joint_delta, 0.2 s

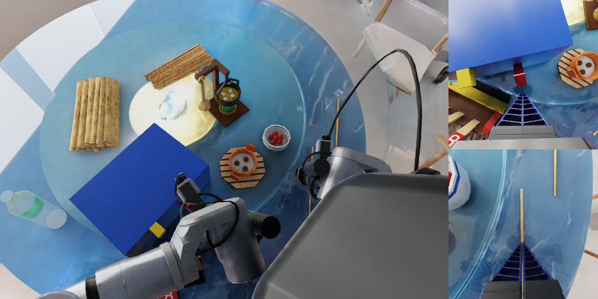R joints 23 -36 6 -136 -8 90 -11, 174 -386 -1, 21 -36 -91, -85 -52 1, 4. L joints -89 23 -86 -112 49 85 -16, 325 -59 100, 47 -9 -88, -17 -99 1, 0. Camera 161 37 825, 31 -34 -89, -74 -67 0

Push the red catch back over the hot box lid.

R452470459473437556475496 L510495489529491481512500
